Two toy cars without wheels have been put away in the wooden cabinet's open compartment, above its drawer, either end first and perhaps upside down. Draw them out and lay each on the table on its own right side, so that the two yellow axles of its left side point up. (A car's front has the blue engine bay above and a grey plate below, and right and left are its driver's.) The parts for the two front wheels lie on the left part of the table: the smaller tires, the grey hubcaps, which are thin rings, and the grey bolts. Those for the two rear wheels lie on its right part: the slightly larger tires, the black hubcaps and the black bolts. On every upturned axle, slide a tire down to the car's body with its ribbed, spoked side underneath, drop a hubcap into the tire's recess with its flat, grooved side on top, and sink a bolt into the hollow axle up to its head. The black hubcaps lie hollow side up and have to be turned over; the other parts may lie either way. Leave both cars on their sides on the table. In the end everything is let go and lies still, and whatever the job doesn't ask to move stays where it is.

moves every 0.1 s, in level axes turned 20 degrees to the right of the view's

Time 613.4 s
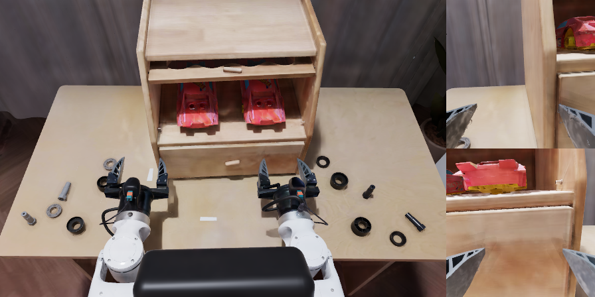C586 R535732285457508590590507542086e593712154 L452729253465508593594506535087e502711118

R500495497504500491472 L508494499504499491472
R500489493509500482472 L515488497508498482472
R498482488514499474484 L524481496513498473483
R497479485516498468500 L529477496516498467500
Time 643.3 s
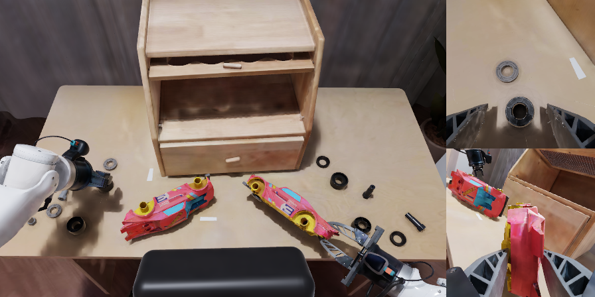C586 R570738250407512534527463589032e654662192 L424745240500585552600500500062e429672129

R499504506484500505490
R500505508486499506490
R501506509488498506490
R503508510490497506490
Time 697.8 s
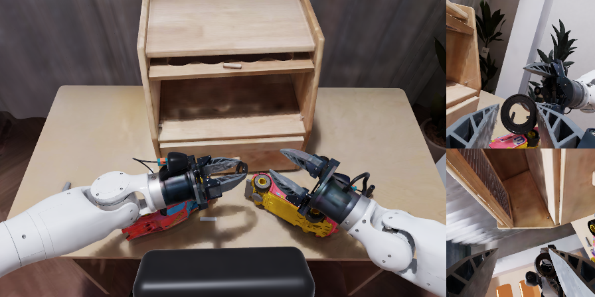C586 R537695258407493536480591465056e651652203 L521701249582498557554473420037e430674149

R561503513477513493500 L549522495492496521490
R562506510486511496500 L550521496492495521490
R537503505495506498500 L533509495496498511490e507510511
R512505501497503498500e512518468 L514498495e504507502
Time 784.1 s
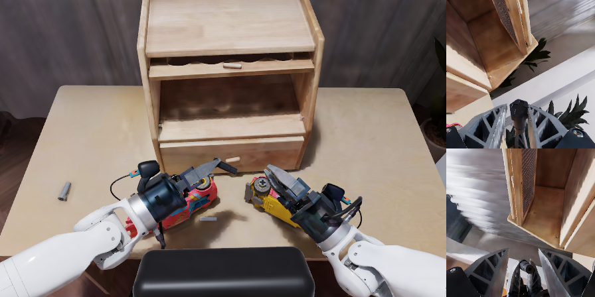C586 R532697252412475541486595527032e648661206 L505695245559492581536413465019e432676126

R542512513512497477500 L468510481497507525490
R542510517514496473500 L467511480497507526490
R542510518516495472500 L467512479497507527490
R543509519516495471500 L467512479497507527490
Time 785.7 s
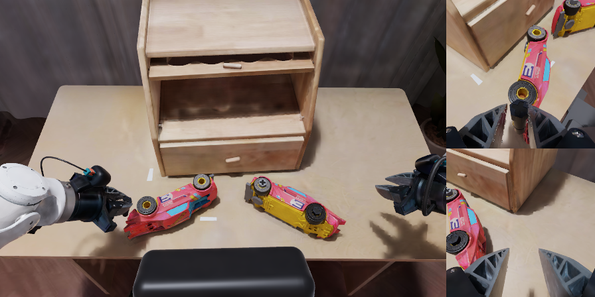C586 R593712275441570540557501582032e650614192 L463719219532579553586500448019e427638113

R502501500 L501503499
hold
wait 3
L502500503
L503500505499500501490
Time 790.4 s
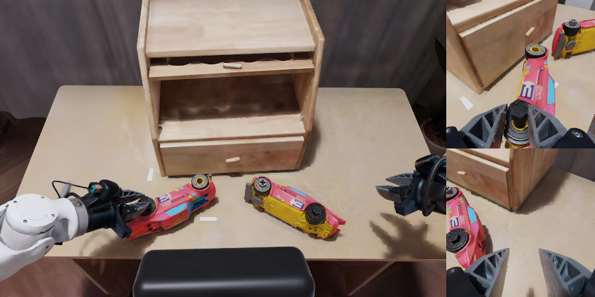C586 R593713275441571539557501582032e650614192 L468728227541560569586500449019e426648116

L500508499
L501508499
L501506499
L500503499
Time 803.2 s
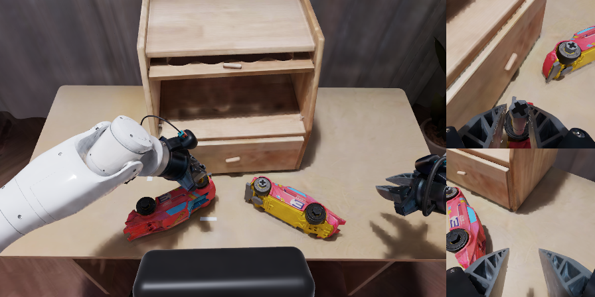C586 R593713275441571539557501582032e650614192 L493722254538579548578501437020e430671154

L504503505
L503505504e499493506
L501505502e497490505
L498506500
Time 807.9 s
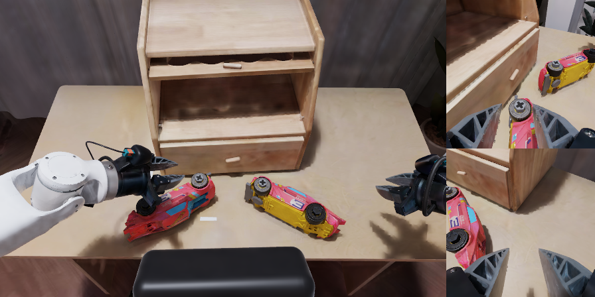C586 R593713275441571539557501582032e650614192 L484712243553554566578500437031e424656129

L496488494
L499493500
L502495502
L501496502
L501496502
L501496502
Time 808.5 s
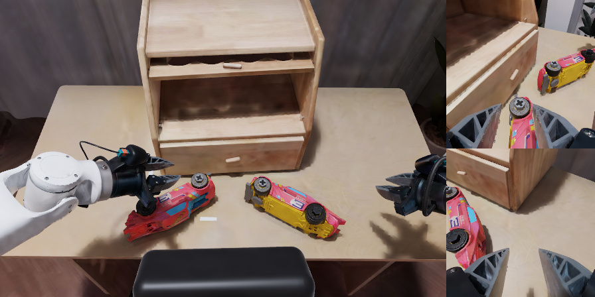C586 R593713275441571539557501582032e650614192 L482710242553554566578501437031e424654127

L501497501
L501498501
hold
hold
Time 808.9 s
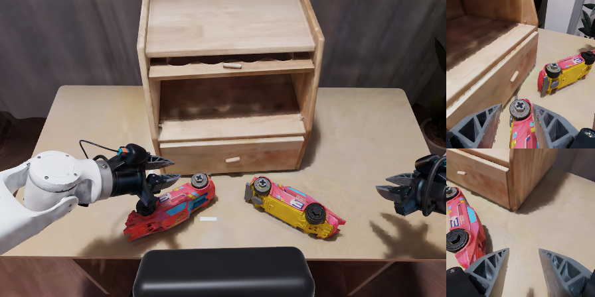C586 R593713275441571539557501582032e650614192 L483710242553553566578501437031e424654127

hold
hold
hold
hold
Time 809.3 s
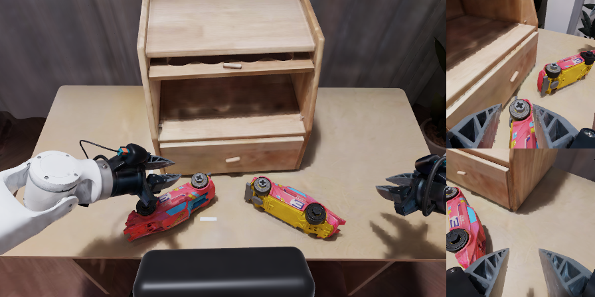C586 R593713275441571539557501582032e650614192 L483710242553553566578501437031e424654127

hold
hold
hold
hold
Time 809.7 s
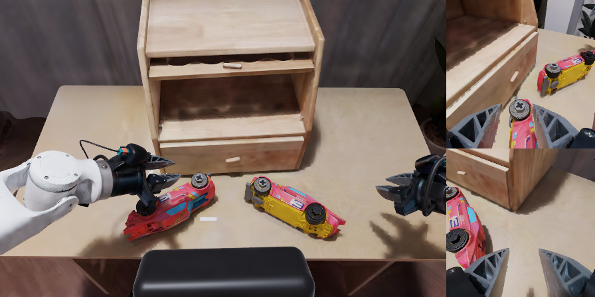C586 R593713275441571539557501582032e650614192 L483709242553553566578501437031e424654127

hold
hold
hold
hold
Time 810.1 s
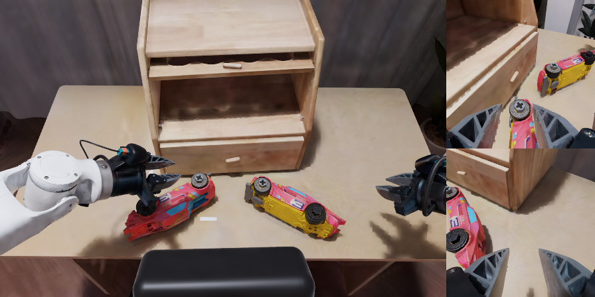C586 R593713275441571539557501582032e650614192 L483709242553553566578501437031e424654127

done
